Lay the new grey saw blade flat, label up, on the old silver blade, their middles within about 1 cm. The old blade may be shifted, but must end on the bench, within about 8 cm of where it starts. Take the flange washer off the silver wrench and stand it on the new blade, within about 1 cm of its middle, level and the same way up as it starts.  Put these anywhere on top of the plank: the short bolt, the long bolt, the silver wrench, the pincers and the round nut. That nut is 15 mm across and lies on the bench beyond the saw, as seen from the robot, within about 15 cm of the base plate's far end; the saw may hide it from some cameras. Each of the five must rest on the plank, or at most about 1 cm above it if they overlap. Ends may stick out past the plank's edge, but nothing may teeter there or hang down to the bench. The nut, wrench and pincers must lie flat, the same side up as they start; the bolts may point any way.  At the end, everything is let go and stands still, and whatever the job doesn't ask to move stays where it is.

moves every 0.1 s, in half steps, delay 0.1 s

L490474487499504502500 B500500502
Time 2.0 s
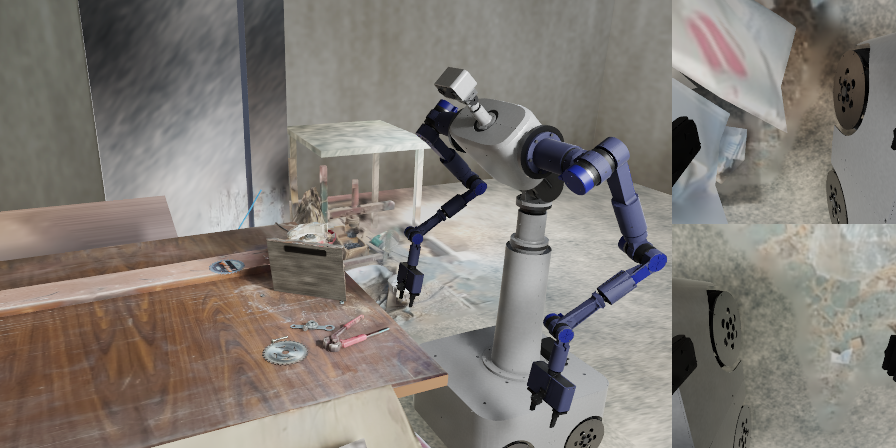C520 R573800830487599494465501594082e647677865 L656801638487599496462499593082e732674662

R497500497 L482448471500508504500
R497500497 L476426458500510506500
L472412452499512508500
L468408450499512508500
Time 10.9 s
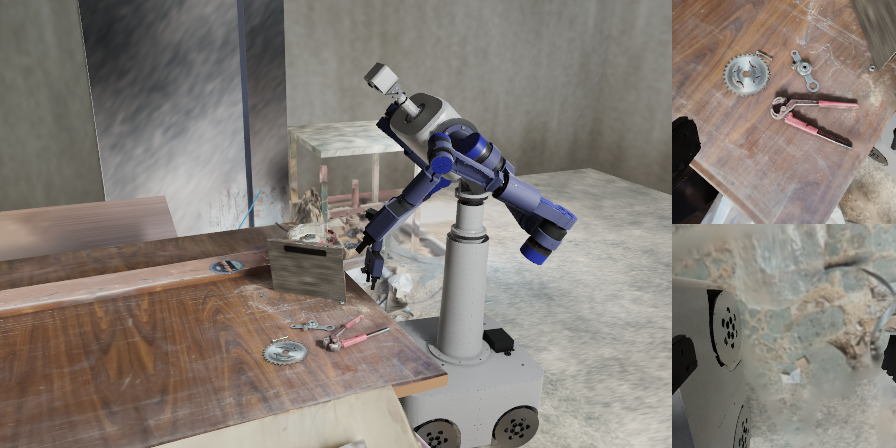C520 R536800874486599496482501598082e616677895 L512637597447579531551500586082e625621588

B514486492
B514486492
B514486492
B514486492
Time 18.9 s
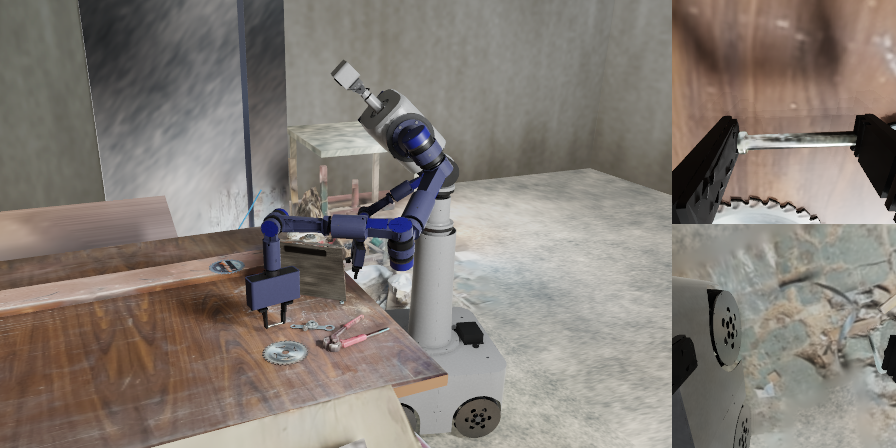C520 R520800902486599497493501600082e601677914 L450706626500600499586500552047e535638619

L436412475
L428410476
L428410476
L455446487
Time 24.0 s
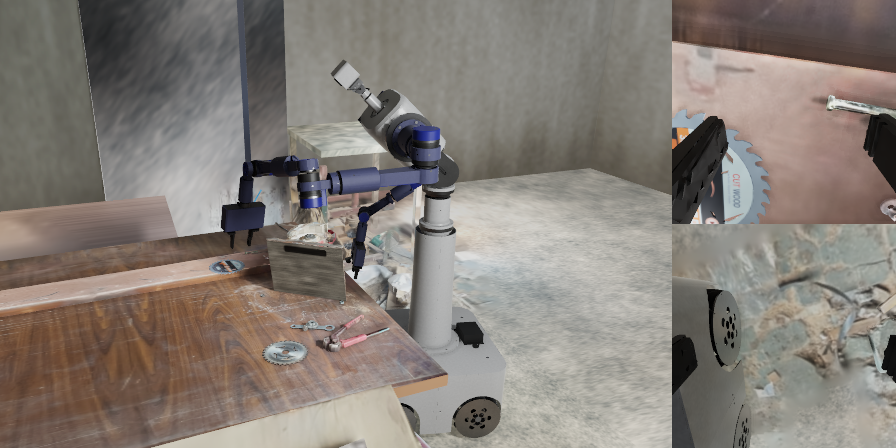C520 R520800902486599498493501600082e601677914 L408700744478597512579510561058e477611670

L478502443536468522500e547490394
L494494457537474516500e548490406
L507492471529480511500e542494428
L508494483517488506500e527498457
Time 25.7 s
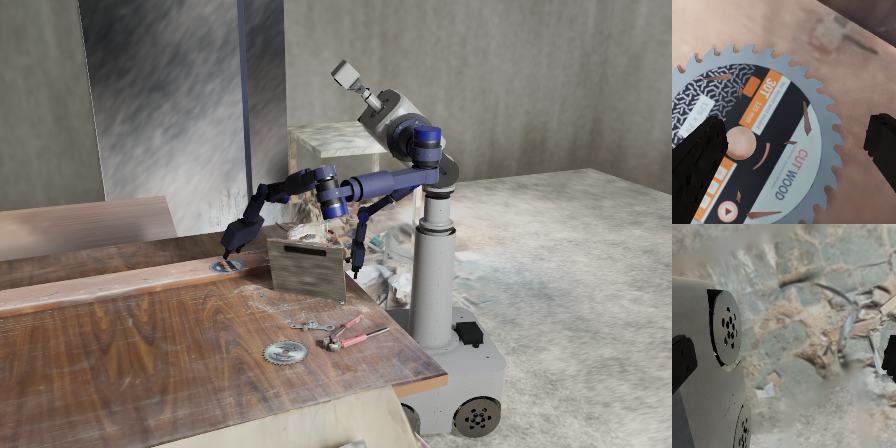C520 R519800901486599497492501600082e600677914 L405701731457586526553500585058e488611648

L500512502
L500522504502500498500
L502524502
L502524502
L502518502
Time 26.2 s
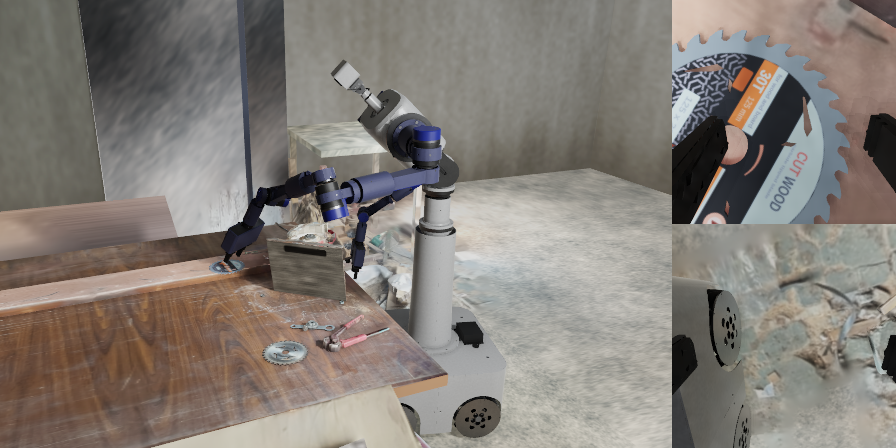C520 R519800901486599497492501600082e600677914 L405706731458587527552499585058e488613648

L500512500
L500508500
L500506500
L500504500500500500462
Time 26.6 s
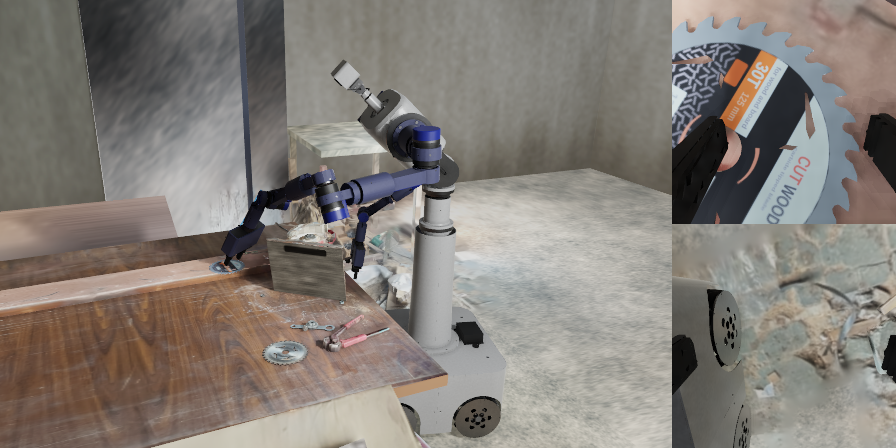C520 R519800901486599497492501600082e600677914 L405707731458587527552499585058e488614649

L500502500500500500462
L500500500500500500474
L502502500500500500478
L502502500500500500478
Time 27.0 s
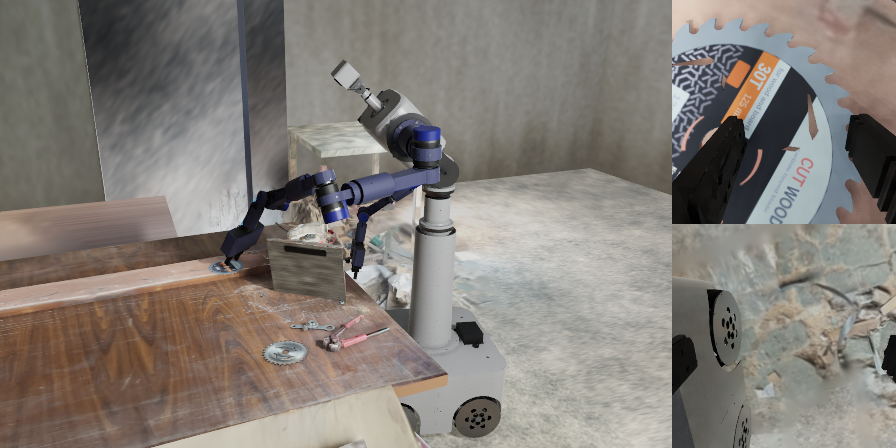C520 R519800901486599497492501600082e600677914 L404707731457586526553500585043e488614649

L500500500500500500478
L500492502
L500482502
L490454495
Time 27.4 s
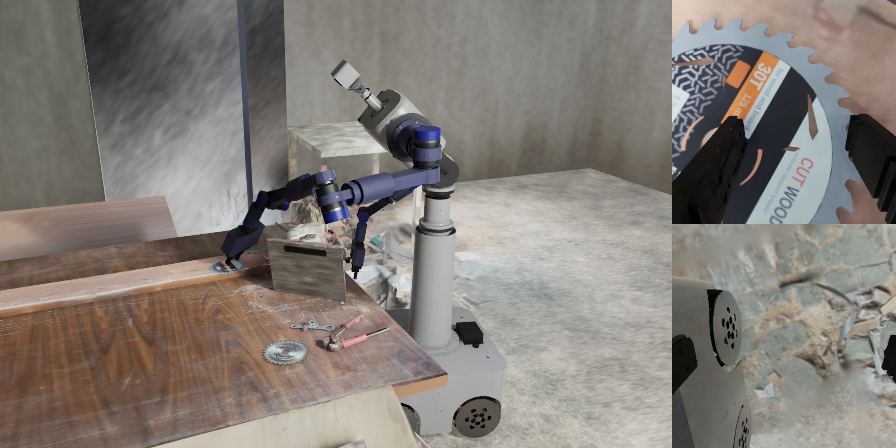C520 R519800901486599497492501600082e600677914 L405707732458587527553499585042e488612648

L479430490
L452414483
L436412475
L458446483
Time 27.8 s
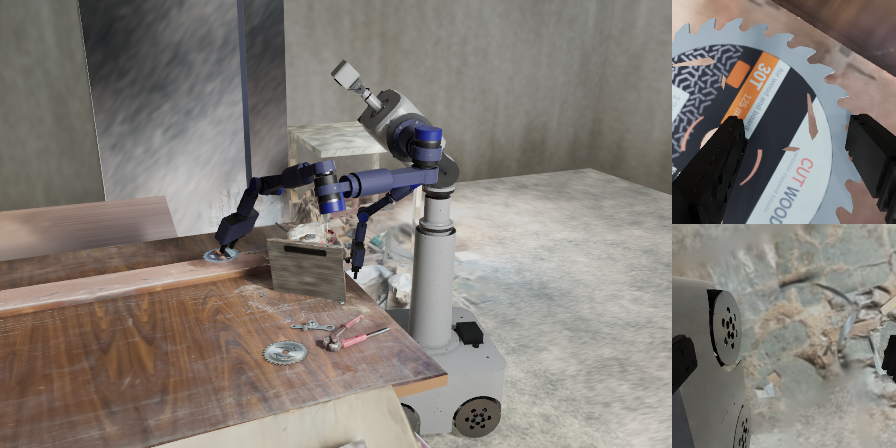C520 R519800901486599497492501600082e600677914 L397691728458587527553499585042e487606649

L488484499
hold
hold
hold
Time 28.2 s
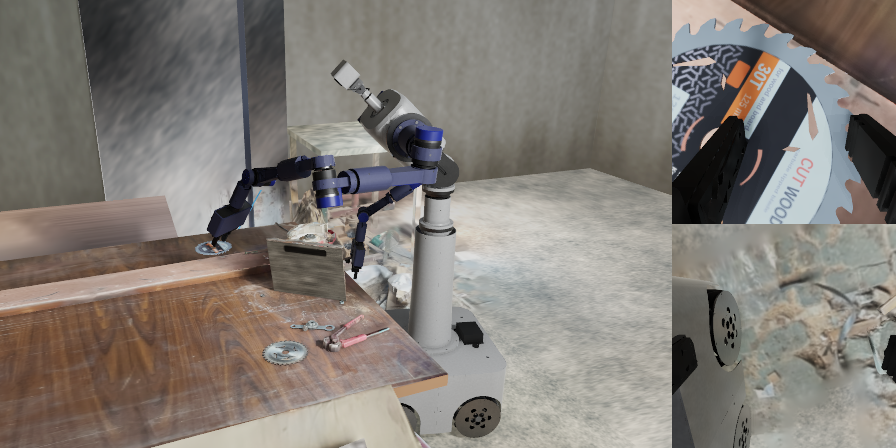C520 R519800901486599497492501600082e601677914 L395688728458586527552499585042e488603648

hold
L500502484498498500490e505500492
L502508442498488498490e517502474
L506516388498474498490e538504448
L516524333496462498490e560506424
L533532294494454497490e582510408
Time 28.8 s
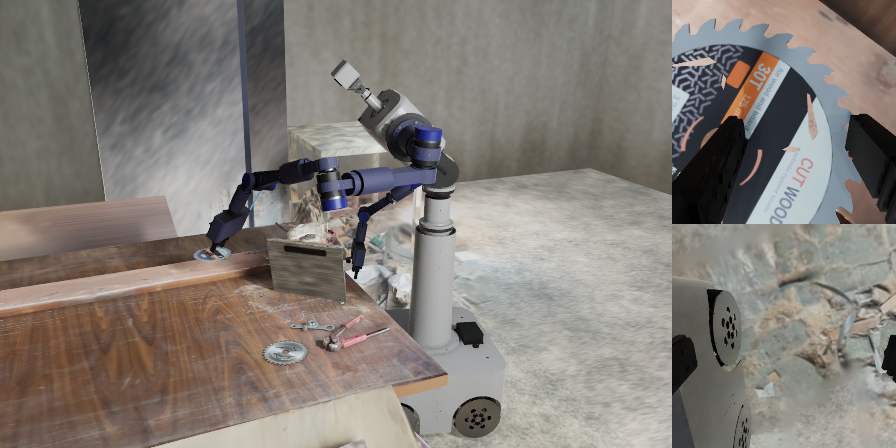C520 R520800902486599498493501600082e601677914 L396691708455587519538500593042e495604639

L554534266494446497490e603512400
L577536255496442498490e621512400
L602534255496438498490e636514407
L625532264498436500490e649516419
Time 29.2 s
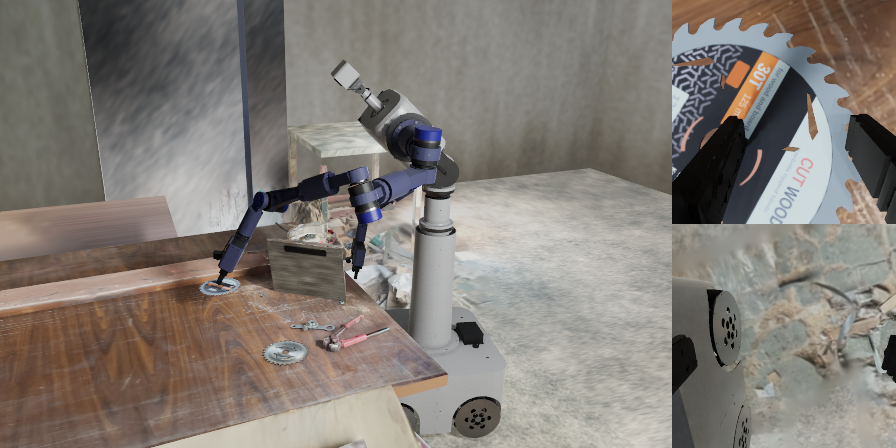C520 R520800902486599498493501600082e601677914 L412698658454589496495502600042e518606621

L639530283498436502490e656514432
L646526310500440502490e654514450
L645522342500446504490e646514465
L636518373499450506490e633512480
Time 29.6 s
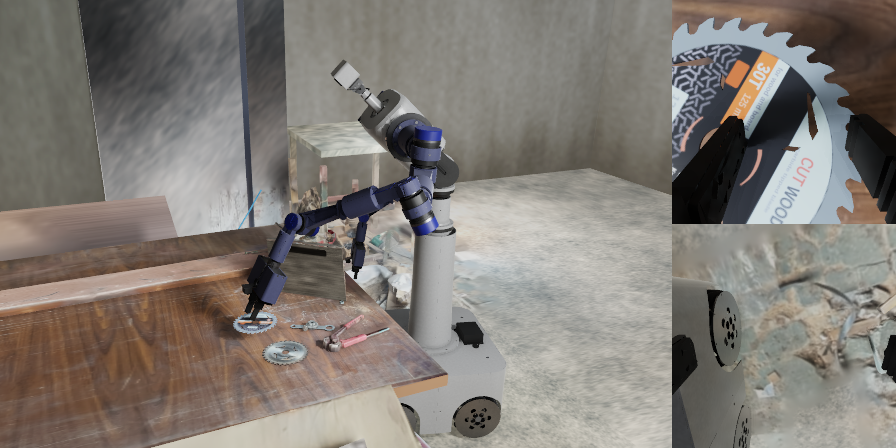C520 R519800902486599497493501600082e601677914 L441704618458588476452501588042e548609609

L617514406499460506490e610510489
L587508435500472504490e583506497
L554506464500484502490e546502499
L522504486500494500490e518500500
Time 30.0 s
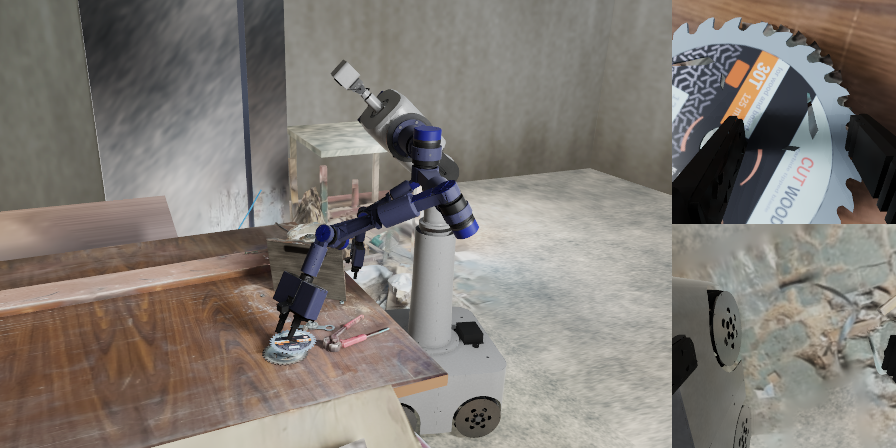C520 R519800901486599497492501600082e600677914 L462706602463587466433500574042e567611607

hold
hold
hold
hold
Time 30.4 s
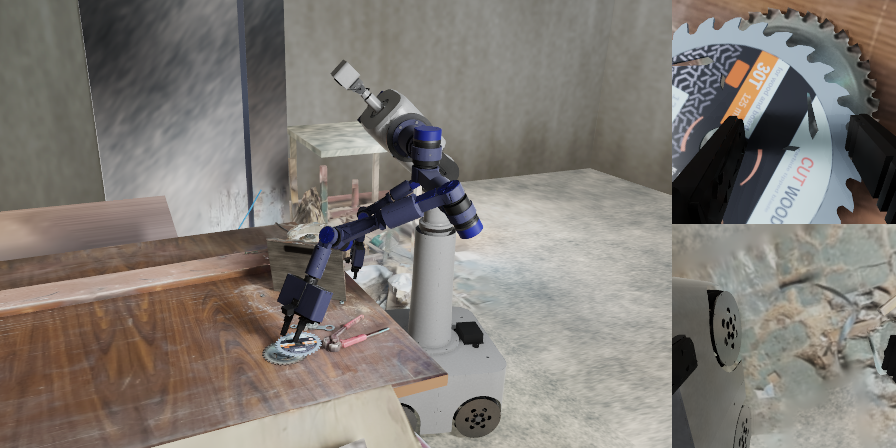C520 R519800901486599497492501600082e600677914 L463706601464587466432500574042e568611607

L490504503
L477510504
L482508502
L482508502
L475510503
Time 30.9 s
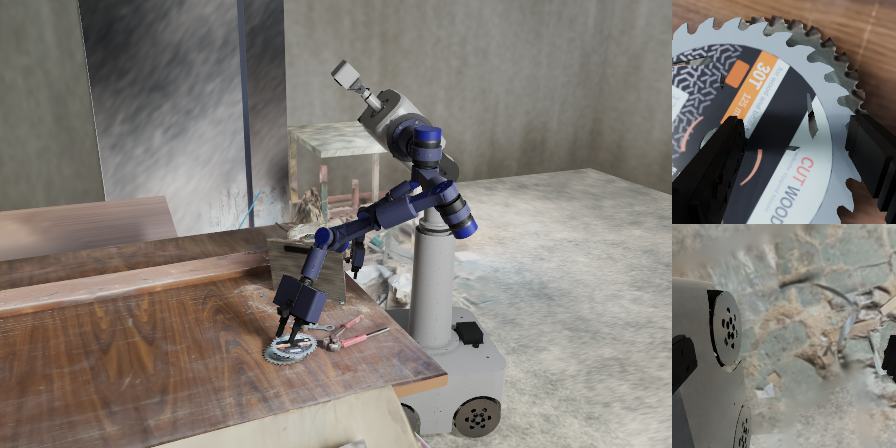C520 R519800901486599497492501600082e600677914 L459708602464587466432501574042e564611607

L481508504
L481508504
L478512502
L484514502
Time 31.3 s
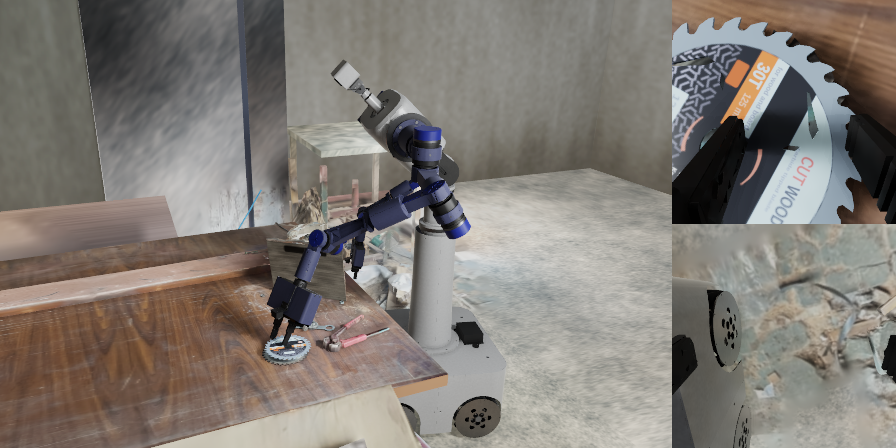C520 R519800901486599497492501600082e600677914 L454710602463587466433500574042e559611607

L496514502
L500512500
L500510500
L500506500502500500514
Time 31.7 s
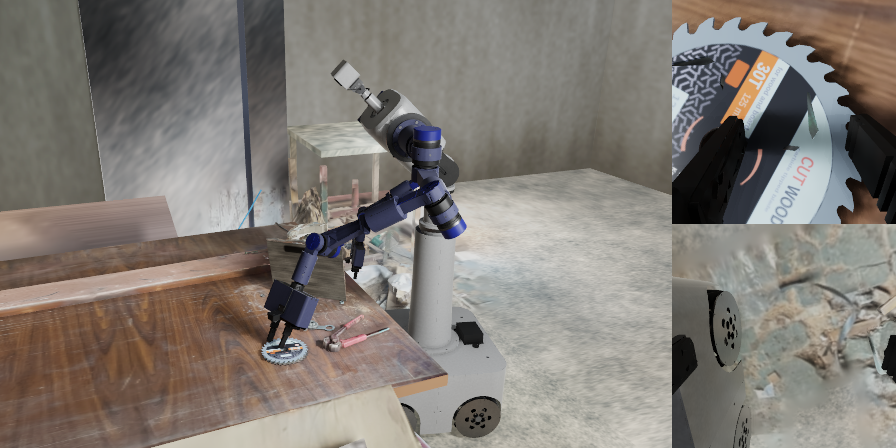C520 R519800901486599497492501600082e600677914 L453712602463587466433500574042e557611608

L500502500502500500514
L500500500500500500509
hold
hold
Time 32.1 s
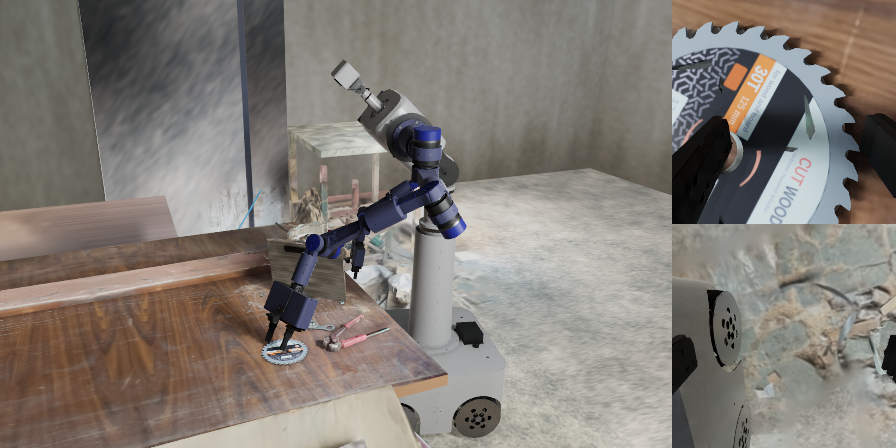C520 R519800901486599497492501600082e600677914 L453712602463587467433500574055e557611608

hold
L500490500
L500478502
L488452497500500500481
L479430490500500500481
L456416481500498500491
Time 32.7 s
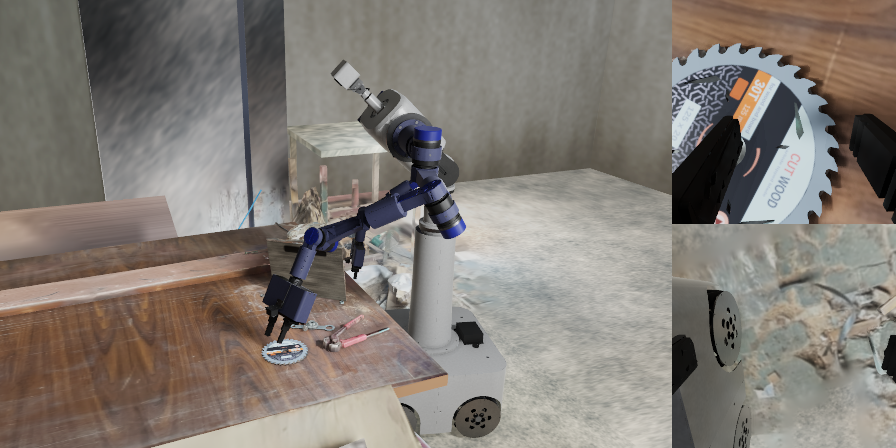C520 R519800901486599497492502600082e600677914 L451703602463587467434500575039e556610607

L436414475
L457448487
L486484498
hold
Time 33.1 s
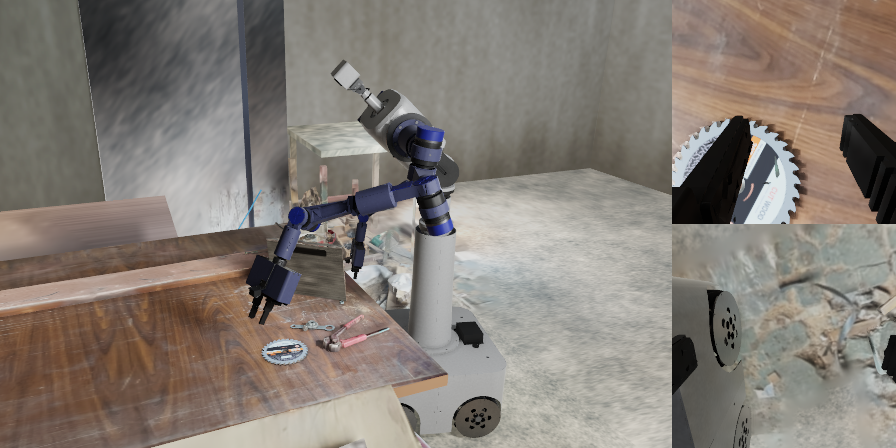C520 R519800901486599497493502600082e601677914 L442692599463587467433500574038e553607608

hold
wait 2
L515508512504498496500e504500498
L552528544518490486500e510500499
L594546582533484473500e514498497
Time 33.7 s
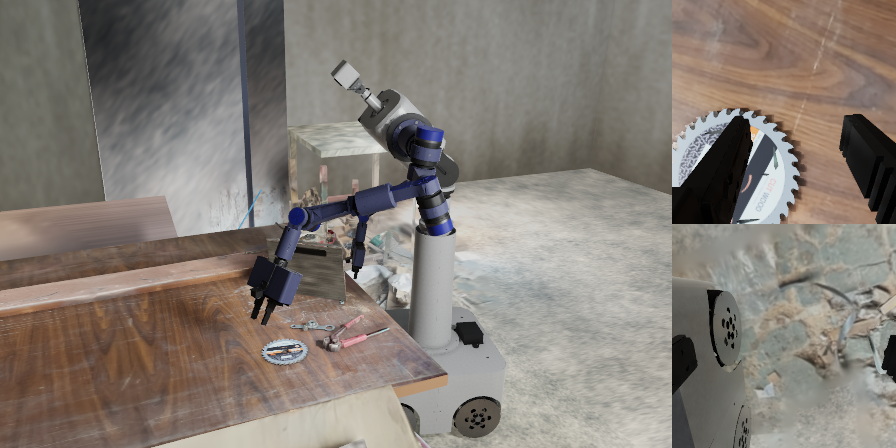C520 R519800902486599497493501600082e601677914 L447695603468590471431499572038e553607608

L623548612540482466500e518496498
L630536624540482462500e518498498
L615520613536486466500e514500499
L577508574523494476500e510500499
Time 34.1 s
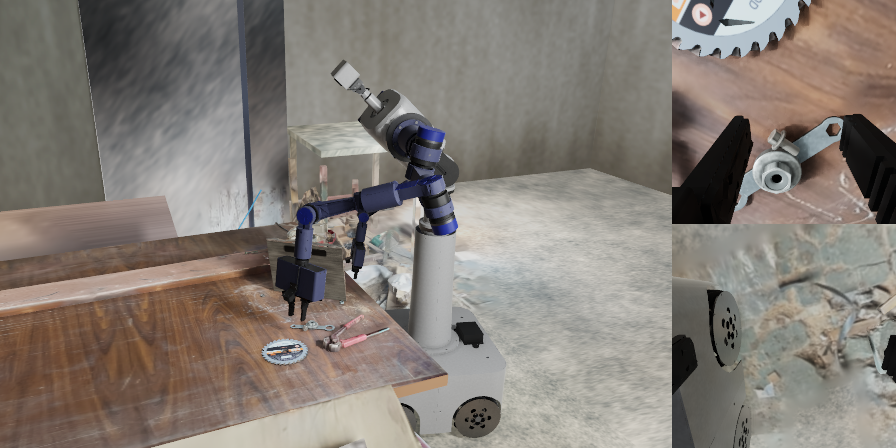C520 R519800902486599497493501600082e601677914 L473703628496600496422499562038e556607607

L529500527509498491500e504500500
L504500504
hold
hold
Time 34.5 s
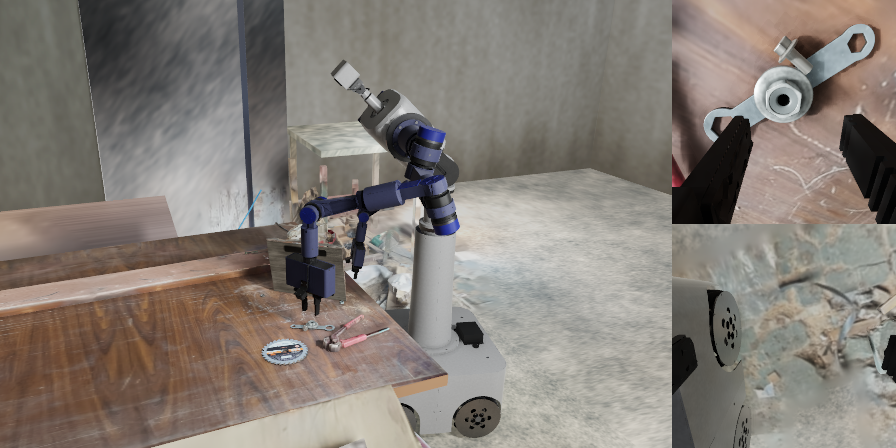C520 R519800902486599497493502600082e601677914 L477703631500600500421500562038e557607607

hold
L502512498
L503522494
L503526494
L505526494
L504526496
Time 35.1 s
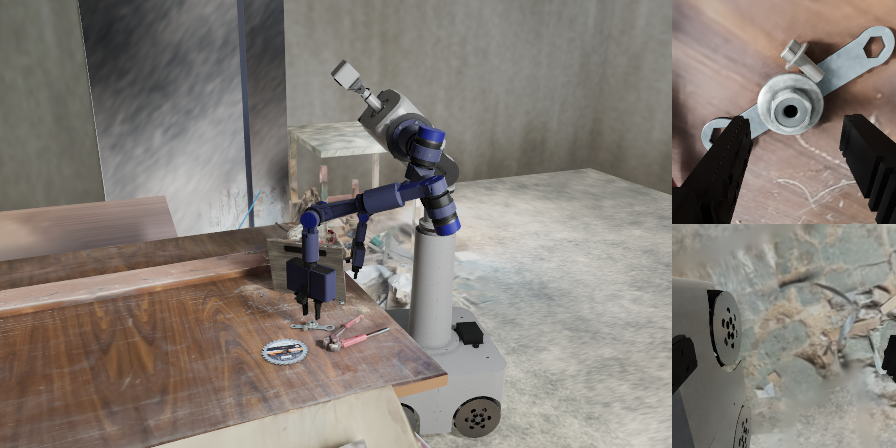C520 R519800902486599497493501600082e601677914 L478708630500600500421500561038e557607607

L502526498
L500518500
L500512500
L500506500500500500470
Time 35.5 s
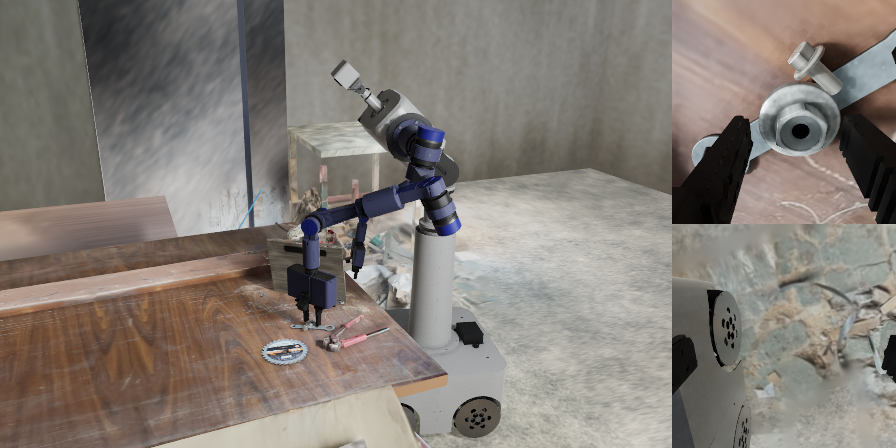C520 R519800902486599497493502600082e601677914 L478711630500600500421500561038e556608607

L500502500500500500470
L500500500500500500482
L500500500500500500488
L500500500500500500488
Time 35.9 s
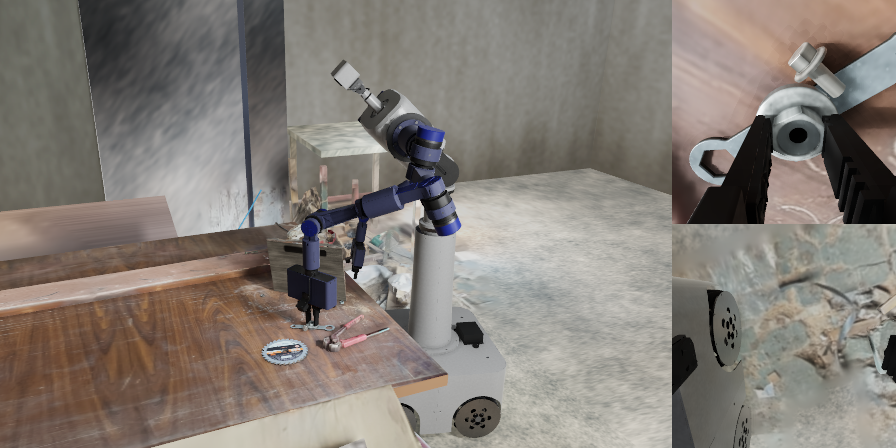C520 R519800902486599497493502600082e601677914 L478712630500600500421500561020e556608607

L500500500500500500488
L502494500
L502486500
L490456495
L479430492
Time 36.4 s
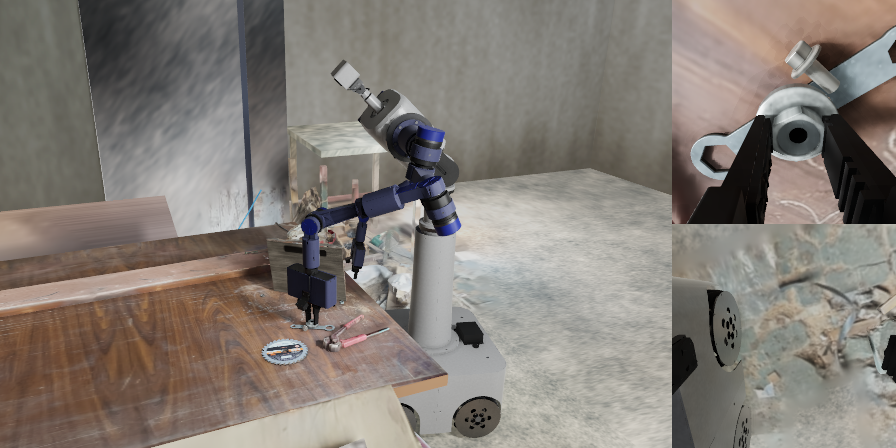C520 R519800902486599497493502600082e601677914 L477708630500600500421500562020e556607607

L454416483
L436414475
L457448485
L486484496
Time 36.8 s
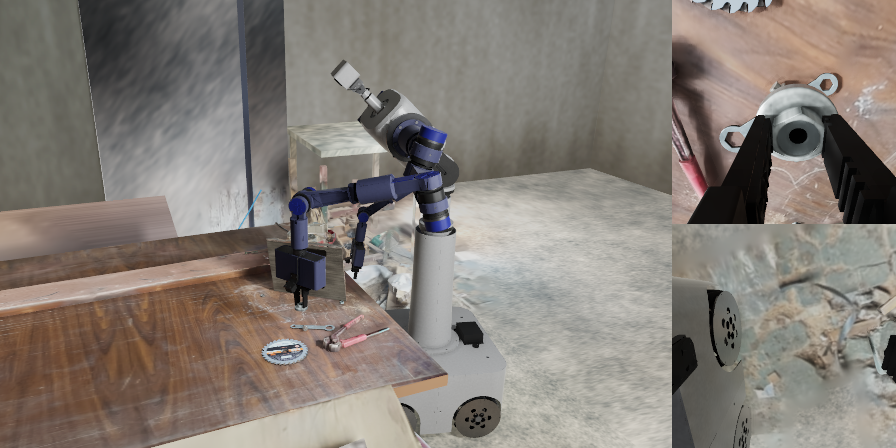C520 R519800901486599497492501600082e600677914 L467692626499600500421499561020e553604608

hold
hold
hold
L499506494500494500490e498500500
L492516479502476498490e490498501
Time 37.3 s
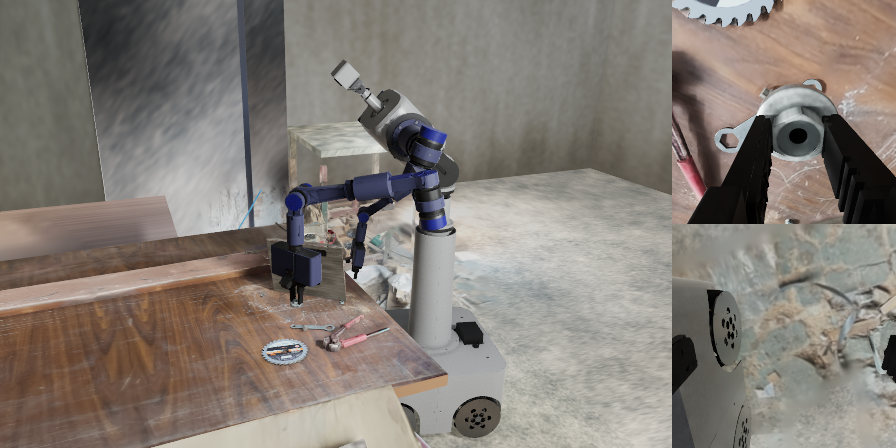C520 R519800901486599497493502600082e601677914 L468693625500600500420500560020e550603608

L482530458502452496490e477494504
L476538439502436496490e469492505
L476540425500428498490e467490505
L477538415498428500490e469490505
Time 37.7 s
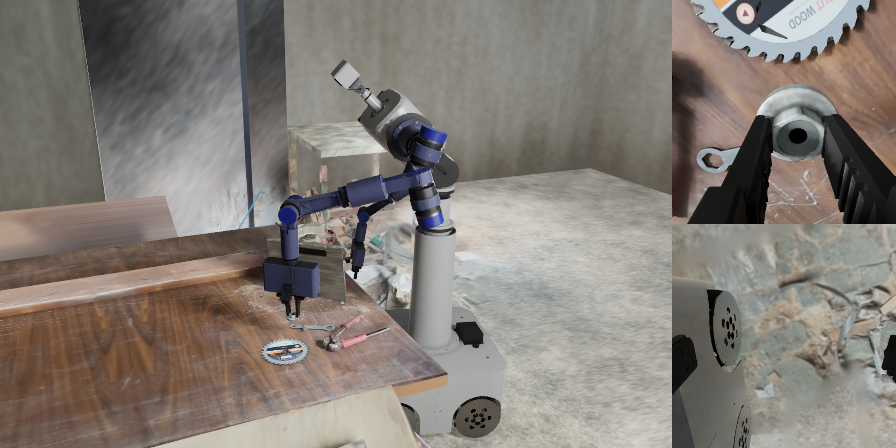C520 R519800901486599497493502600082e601677914 L465701613502600502402502519020e546602609

L479530417496434502490e471492505
L485520430496446502490e477492506
L491510455498468502490e486494502
L496502483500488502490e494498501
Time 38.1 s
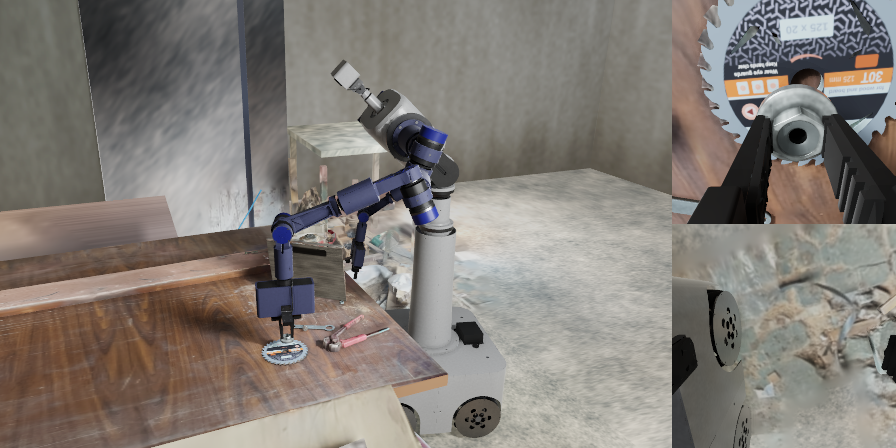C520 R519800901486599497493502600082e601677914 L462705598501600500402501480020e542601609

hold
hold
hold
hold
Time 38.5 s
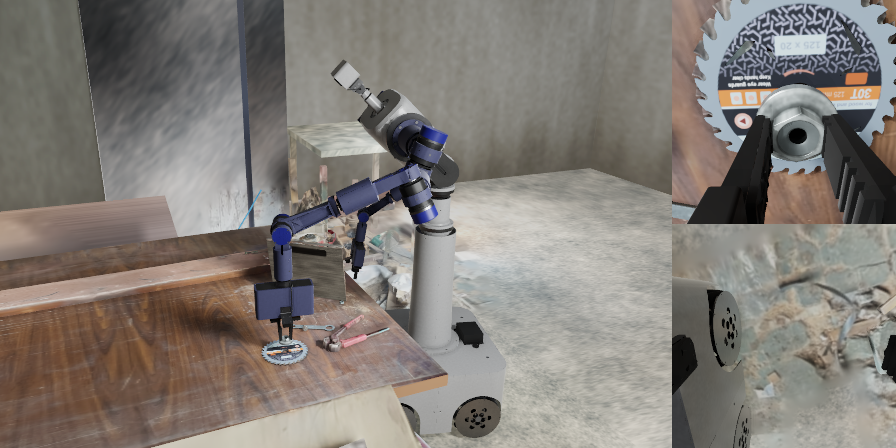C520 R519800901486599497493502600082e601677914 L461705598500600500402500479020e541600610

L498512498
L496524498
L498528500
L500528500498500498490
L500520500
